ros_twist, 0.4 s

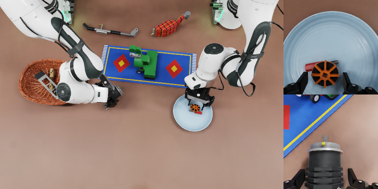R 490 -148 25, -28 39 -88, 80 60 1, 80. L 545 282 28, 38 -3 -92, -41 -90 -14, 65. Camera 844 27 1039, -33 -2 -94, -2 100 -2

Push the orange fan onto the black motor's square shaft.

right_twist: {linear: {x: 0.000, y: 0.001, z: 0.000}, angular: {x: 0.00, y: 0.00, z: 0.00}}
right_gripper: {position: 0.080}
left_twist: {linear: {x: 0.000, y: 0.002, z: 0.000}, angular: {x: 0.00, y: 0.00, z: 0.00}}
left_gripper: {position: 0.066}
